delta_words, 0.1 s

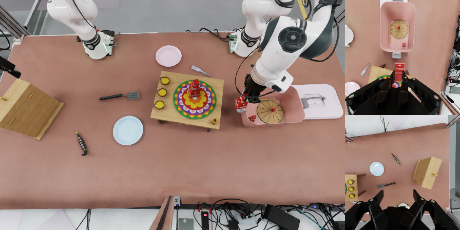R -614 532 353, 3 100 0, -99 3 12, 89. L 314 709 342, 4 100 1, 10 0 -100, 26. Camera 1046, -2 94 34, 100 2 0

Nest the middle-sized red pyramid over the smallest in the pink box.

L right 36 down 13 away 8 tipleft 3 close 26
